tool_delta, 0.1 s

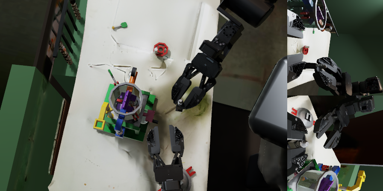R 113 893 253, -54 47 -70, -76 9 65, 16. L 61 915 174, -8 8 99, 99 -6 9, 33. Camera 1105, 0 96 30, 100 0 0

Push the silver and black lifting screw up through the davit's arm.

R514511478497502501485 L503512517490505501501
